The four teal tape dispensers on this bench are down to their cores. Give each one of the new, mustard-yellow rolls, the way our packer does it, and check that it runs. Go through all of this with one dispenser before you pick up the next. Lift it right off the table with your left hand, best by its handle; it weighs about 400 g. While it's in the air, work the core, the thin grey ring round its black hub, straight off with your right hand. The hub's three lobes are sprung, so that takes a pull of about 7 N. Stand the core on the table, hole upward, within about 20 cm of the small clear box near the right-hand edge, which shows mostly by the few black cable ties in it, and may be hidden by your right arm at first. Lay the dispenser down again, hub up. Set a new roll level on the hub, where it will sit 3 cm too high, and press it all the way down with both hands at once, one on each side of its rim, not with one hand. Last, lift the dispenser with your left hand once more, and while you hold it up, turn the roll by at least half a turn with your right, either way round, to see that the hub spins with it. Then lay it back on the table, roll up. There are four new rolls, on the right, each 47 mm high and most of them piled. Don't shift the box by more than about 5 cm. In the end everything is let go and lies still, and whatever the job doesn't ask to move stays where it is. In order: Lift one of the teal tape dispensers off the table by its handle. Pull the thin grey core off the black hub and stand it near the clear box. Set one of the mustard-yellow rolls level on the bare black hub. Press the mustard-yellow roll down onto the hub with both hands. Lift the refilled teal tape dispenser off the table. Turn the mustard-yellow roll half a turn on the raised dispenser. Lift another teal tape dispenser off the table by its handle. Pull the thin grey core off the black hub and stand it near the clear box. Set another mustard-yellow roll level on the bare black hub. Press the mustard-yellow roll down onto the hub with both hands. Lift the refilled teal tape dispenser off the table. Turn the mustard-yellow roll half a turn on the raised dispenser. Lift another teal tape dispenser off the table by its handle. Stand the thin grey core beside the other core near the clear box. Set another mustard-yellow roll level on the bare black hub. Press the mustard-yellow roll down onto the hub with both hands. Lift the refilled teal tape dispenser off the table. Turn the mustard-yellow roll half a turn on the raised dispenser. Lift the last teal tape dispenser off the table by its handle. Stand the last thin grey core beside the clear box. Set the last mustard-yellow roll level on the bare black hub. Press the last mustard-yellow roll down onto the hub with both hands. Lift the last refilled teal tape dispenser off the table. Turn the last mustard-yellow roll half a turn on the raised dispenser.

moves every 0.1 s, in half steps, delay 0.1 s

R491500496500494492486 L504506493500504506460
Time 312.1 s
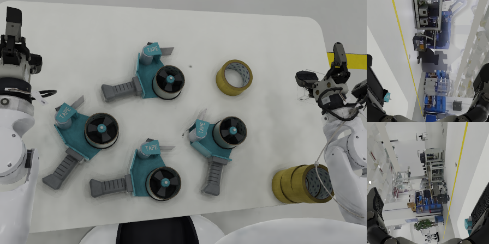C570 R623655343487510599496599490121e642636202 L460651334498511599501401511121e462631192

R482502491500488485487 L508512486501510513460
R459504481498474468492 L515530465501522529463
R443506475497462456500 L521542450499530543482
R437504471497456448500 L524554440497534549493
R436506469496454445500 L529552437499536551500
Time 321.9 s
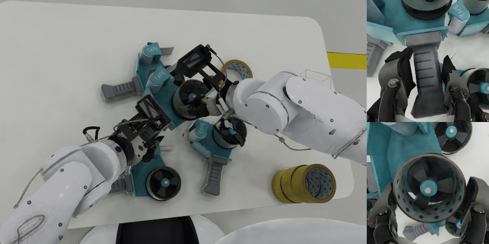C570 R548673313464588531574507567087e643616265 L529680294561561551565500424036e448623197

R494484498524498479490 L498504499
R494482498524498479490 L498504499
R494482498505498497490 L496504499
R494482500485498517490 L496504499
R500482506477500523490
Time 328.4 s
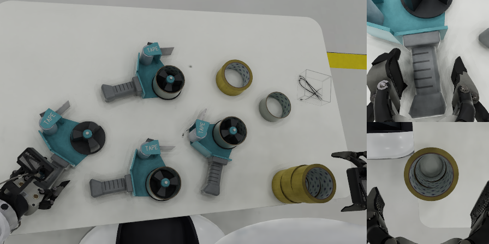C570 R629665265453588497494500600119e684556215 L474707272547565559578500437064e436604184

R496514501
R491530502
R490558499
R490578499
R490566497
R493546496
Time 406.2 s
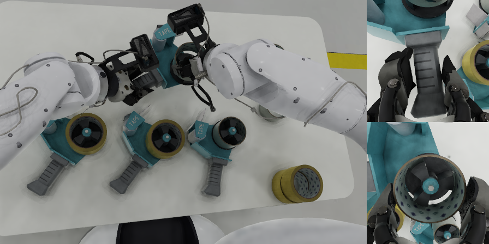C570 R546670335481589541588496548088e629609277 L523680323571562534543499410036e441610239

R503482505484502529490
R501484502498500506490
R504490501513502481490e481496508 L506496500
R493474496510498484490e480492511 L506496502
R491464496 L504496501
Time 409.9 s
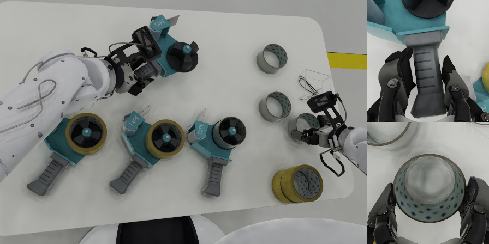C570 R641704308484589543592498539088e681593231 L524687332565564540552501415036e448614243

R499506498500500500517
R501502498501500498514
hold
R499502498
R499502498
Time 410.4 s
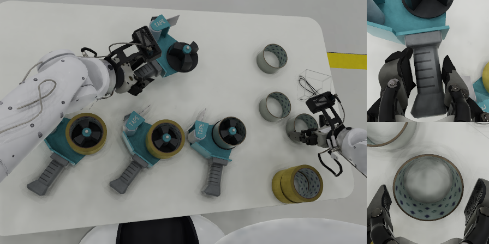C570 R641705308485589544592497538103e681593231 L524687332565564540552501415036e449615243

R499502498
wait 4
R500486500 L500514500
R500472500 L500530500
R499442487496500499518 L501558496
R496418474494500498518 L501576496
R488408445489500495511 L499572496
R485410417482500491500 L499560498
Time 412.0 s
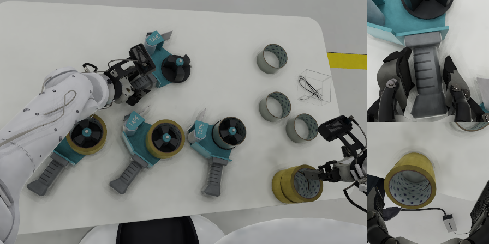C570 R633678274493598519592499539120e685570220 L525706332565564540552501415049e458620246

R485494440489500495500 L496504499499500502506
R495498474 L495504497
R500498492 L495504497
R502500501
hold
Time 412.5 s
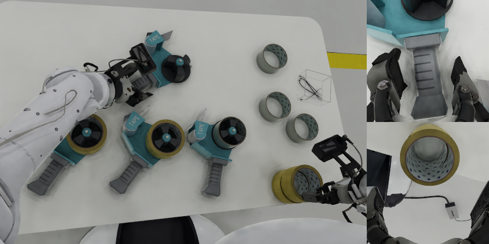C570 R630677263495599512592499540120e685568219 L525706332565564540552501415063e458620246

Re499492504
Re499490504
hold
hold
hold
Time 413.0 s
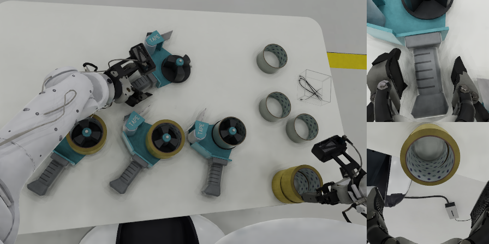C570 R630677263495599512592499540120e685567220 L524706332565564540552501415063e458620246

hold
hold
hold
hold
R498516508
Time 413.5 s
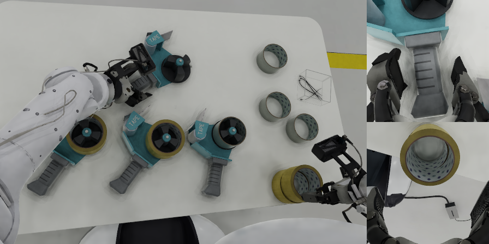C570 R630677263495599512592499540120e685569221 L524706332565564540552501415063e458620246

R495532513
R490558516
R488576513
R491568504
R492550498
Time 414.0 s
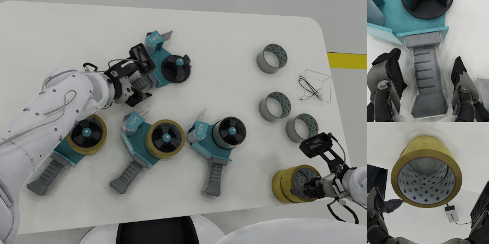C570 R629690267496599513592499539120e685579224 L524706332565564540552501415063e458620246

R497526497499498502460
R497512495499498502460
R499504498500500500460
R501504498500500500460
R501504496500500500460
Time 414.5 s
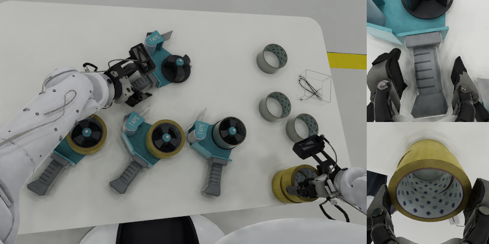C570 R628693267495599513592500540100e684582225 L524706332565564540552501415063e458620246

R501504496500500500460
R501492498 L500486500
R501480498 L500472500
R481464516500502500490 L496446507497494497460
R464452536500504500490 L491426510494490498460
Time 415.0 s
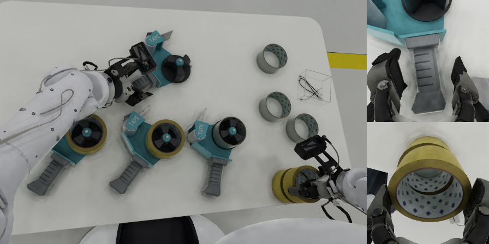C570 R629691267496599512592499539100e684583225 L524703332565565540553500415057e456619245

R431458567501506502490 L475426522485476496460
R409470588503508503490 L462438533473462493469
R395478601505508505490 L452448541465452491482
R391478600503508505490 L450450543463448490500
R393478602503510503490 L451448545465448491500
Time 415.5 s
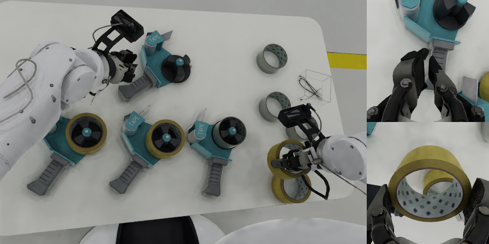C570 R610683286498599512595499530100e675600239 L513688339552574543579476444000e450615244

R391478600503508503490 L453450546465450491500
R392482596503508503490 L468462535477466494500
R396486597503508503490 L481472526487480495500
R396496595501508502490 L491488512493490496500
R398504595501510502490 L497494510
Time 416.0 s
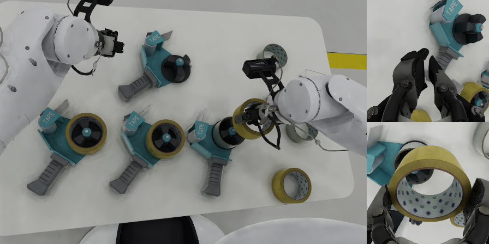C570 R585680311498599513598499521100e653612260 L505680345544580540589463474000e450613247

R397508593500510500490 L501498504
R397512591500510500490e381490568
R397512591502508501490e375482560
R401510592502508501490
R403510584500508500490
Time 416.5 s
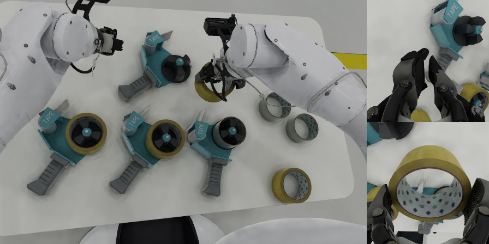C570 R562684335499599514599499511100e623611275 L505680346544580541589463474000e450613247

R402510580500510500490
R425504557499508502490
R446498531
R476498514
R489496503
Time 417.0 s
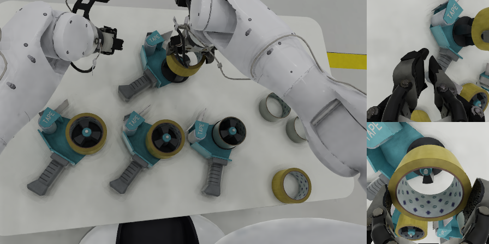C570 R547686348500599513600500506099e595604278 L505680346545580541589463474000e450613247

R496498499
hold
hold
hold
hold
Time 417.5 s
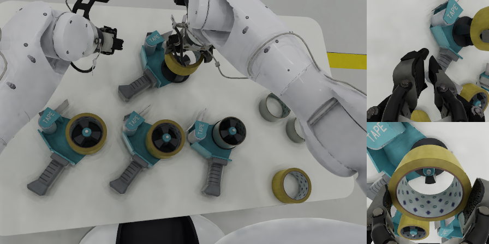C570 R547686348499599514600500506099e593603278 L505680346545580541589463474000e450613247

R498504499
R496508499
R496520499
R496530499502500499490
R499534498
R497532495
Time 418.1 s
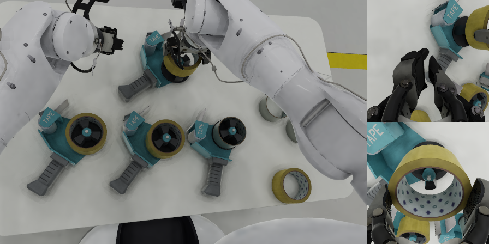C570 R547691348500599515600499507099e588603277 L505680346545580541589463474000e450613247

R497522495
R497512497e473488491
R498506499498502499522
R499502502498502499522
R499502502498500499518
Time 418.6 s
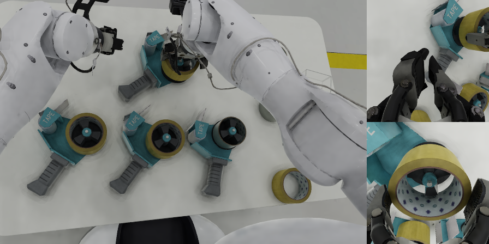C570 R547695347500599515600499506117e582601275 L505680346545580541589463474000e450613247

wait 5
R500500500500500500500
hold
hold
hold
R499494502e506502502
R498482506e523508508
R502466509e545514516
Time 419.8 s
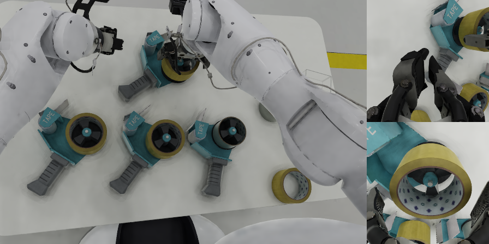C570 R546694347499599514600500506120e585601276 L505680346545580541589463474000e450613247

R504456507e567522520
R511458499e566518517
R511466490e553512512
R508478492e531506506
R507494496e510502503
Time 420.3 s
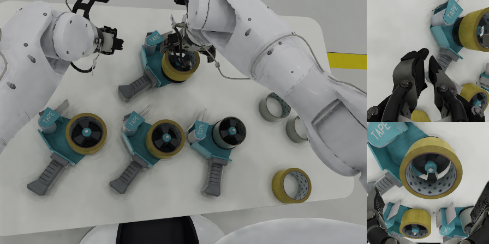C570 R547683347499599515600500506120e596604279 L505680346545580541589463474000e450613247

R504502499
R502504499
hold
hold
hold
R504500499501498502460 L516502500
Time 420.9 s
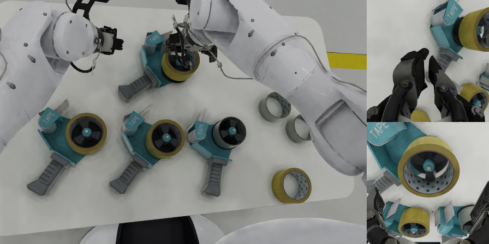C570 R547683347499599515600500506120e601606279 L505680346545580541589463474000e451613248

R507500498504496507460 L533504500
R519502499514494518460 L573506498
R525502498520492528460 L602508498
R536504495520490532460 L623508497
R539504494522490535460 L618510498
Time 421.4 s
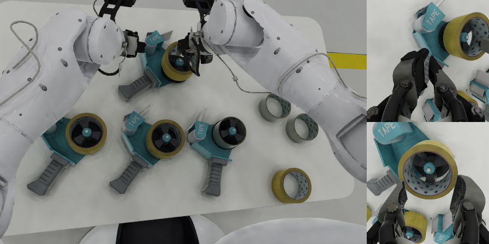C570 R550683347480594528597517515046e617614274 L524681346544580541590463475000e458616251

R539504492522492533460 L585508498
R537506491521492530468 L552506497
R527506493513494520485 L518504501
R522506495507498512500 L506502500
R509498498504498507500
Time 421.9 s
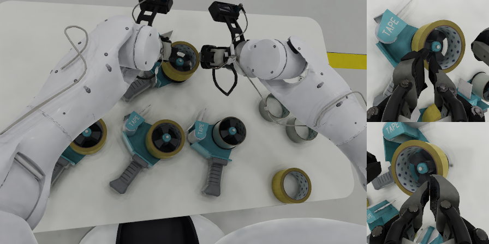C570 R556683346457581540590535526000e635623263 L537682346545580540589463474000e466618254

R506500500
hold
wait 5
R500502500 L501506498
R500506500 L503512497
R501518498 L506526493
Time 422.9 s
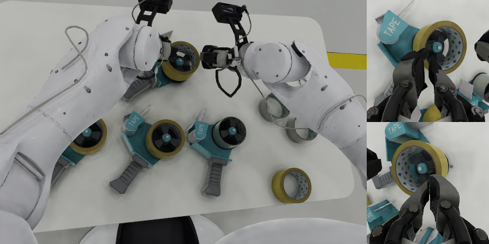C570 R556683346456580540590536526000e636624261 L536683346544580541590463475000e467618254

R501528498 L506536491
R501534496 L504540491
R501536496 L504538493
R501536496 L503536495
R501538496 L502538492
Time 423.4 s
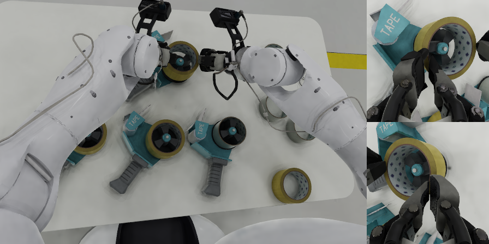C570 R556690346455580541589537526000e634625261 L537691346545579542589463474000e469620254

R502540494 L502536492
R500536494 L500534492
R500526494 L500526492
R500518494 L500522492
R499510496 L500514494
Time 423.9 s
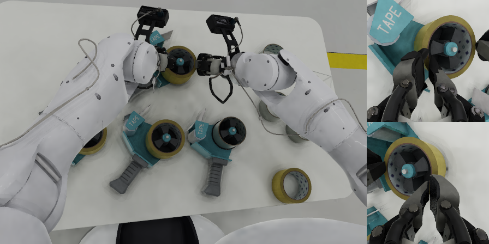C570 R557696346456580540589536526000e632626260 L537696346545579542589463474000e471621254

R500510494 L500512492
R503496495501500498500 L501502490
R506482493 L499490489499502502500
R530456487515498498540 L494476484508512502540
R556436484528498497540 L490464485516522502540
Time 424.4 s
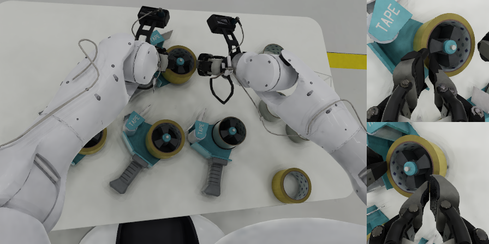C570 R558691345456578544589535528010e638625257 L537694345545579542589465470011e469620253

R594434473539498494540 L481474478526534505540
R612434467548496492540 L476484473534544505539
R622440460548496492540 L470494465535546507527
R623440458548496492540 L467494467535546507513
R622440460548498492540 L473494468534546505500
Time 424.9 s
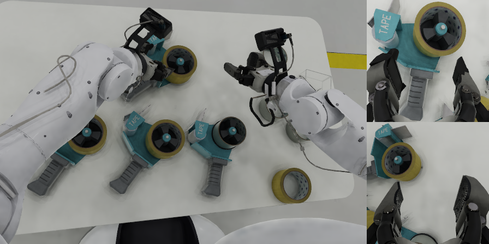C570 R583671339457554572590516542086e663617239 L532688339559567544570484430070e457617248

R621440457546498491534 L472494472531542506500
R621442457546496489519 L478496480521528506500
R620442459546496489507 L485498488514518504500
R616448460544498489500 L496498493506510500500
R612450461544496491500 L494500498
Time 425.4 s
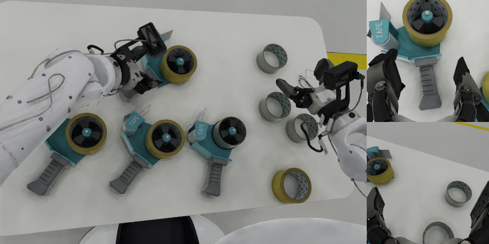C570 R612652330457518588589491545119e680598225 L528687334568561540551500414070e451614246

R582468472529498491500 L498500501
R556486482517500492500 L498500499
R525492490509500496500
R511504497
R501504498
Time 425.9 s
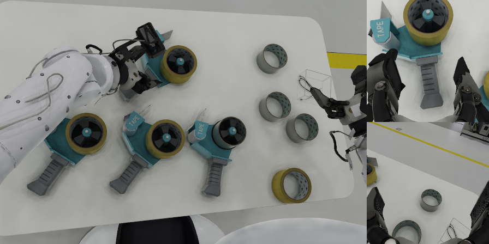C570 R625647327457505590588481543120e684588223 L527687335568561540551500414070e450614246

hold
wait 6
L497516497500498500484
L492532492500498500484
L485566486499498502490
L484588483
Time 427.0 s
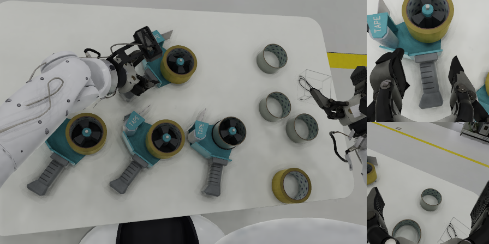C570 R625647326457505590588480544120e684588223 L526693334568561542552501415055e452616246

L490584485
L496566493
L500536500
L500520500
L499508502500498500460
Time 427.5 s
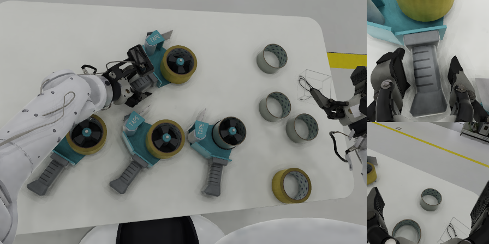C570 R625647326457505590588480544120e684588223 L525707332567561541552500415054e458620246

L500504500500498500460
L500504500499500502460
L499506498498500501466
L499506498498500501465
L499506498499500502465
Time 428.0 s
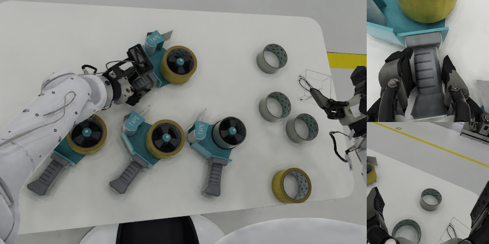C570 R625647326457505590588480544120e683589223 L525706332568561542553500415036e458620246

L499506498
L499506498
L499506498
L499506498
R478504496 L499496498
R456510493 L499488498
R440508491 L499464498
R440506492 L501442502
R462502496 L518420509514502504490
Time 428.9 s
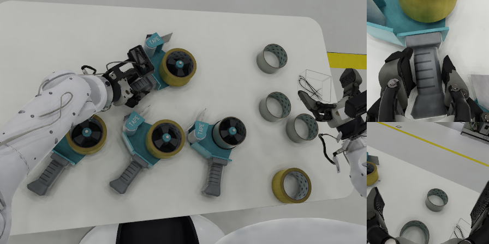C570 R616650325457506590588479543120e682593222 L524703330566564540553499415036e455618245

R484498498 L536412514522504510490
R498496501 L564408507537510518490
L577408508549512527490
L591406501550516530490
L591408499550516530490
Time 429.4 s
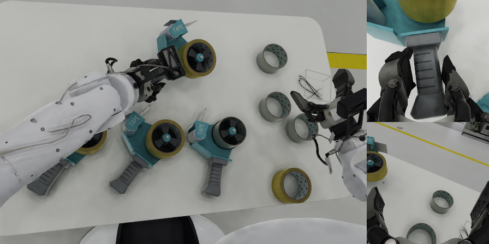C570 R614650325457506590588480543120e682595222 L536685331553563557542539418036e450615244

L593406502552514530490
L594408498552514530490
L596408498550516530490
L593408500550516530490
L591406501552514530490
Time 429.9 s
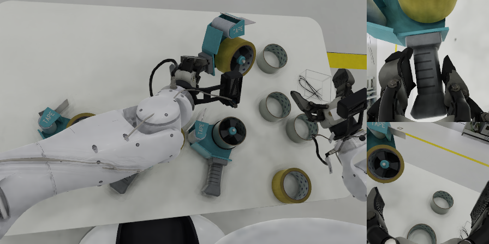C570 R614650325457505590588480544120e682595222 L555665331542548577513581443036e458616251

L591408499553514533490e562502539
L588414496550516532490
L582420497546514529490
L555440502534508519490
L539456502522506510490
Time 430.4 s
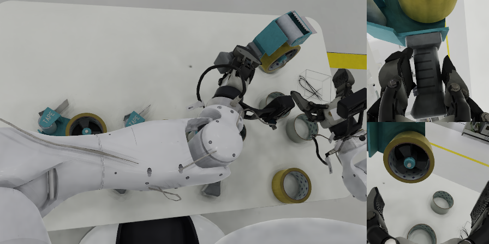C570 R614650325457505590588480544120e682595222 L574647330541526587483596480036e471615260

L517476505511502505490
L509484504
L505488505
L503488505
L503486503
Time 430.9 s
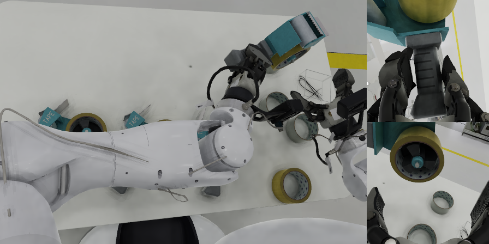C570 R614650325457505590588480544120e682595222 L576646331541523588480597484036e474615262

L504488501
L504492501
L502494501
L502496501
hold
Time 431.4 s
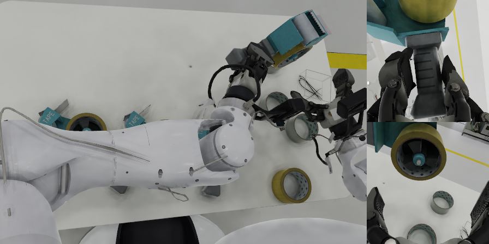C570 R614650325457505590588480544120e681596223 L576645331541522588481597485036e474615262

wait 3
R492502506499498502500
R484502512
R470504527
R456504540499498502500
R456502548
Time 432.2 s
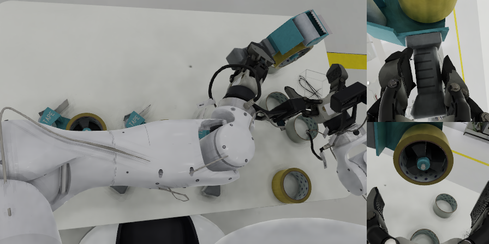C570 R608651329455506589587482545120e679601224 L577644331541522588481597485036e474615262

R463502554501500502500
R472502542
R481500532
R492500516502500501460
R498500506502500501460
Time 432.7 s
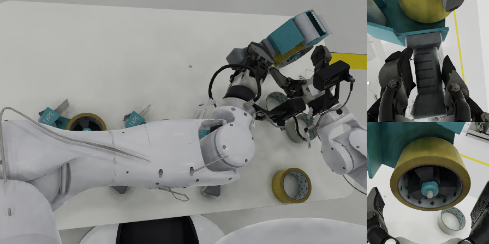C570 R601651339455505589587482545108e674609228 L577644331541522588481597485036e474615262

R500504500500500500460
R500504500500500500460
R500504500500500500460
R500504500500500500460
R500502500488500522490
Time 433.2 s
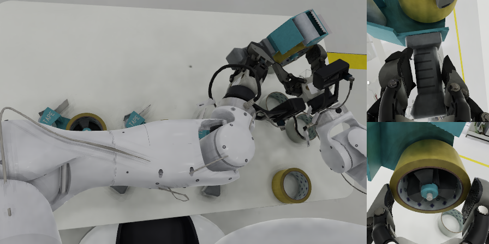C570 R601651339455504589587483545096e674610228 L577644331541522588481597485036e474615262

R500502500476502545490
R502502499464504567490
R502502499457506584490
R502500501456506588490
R500500500456506588490
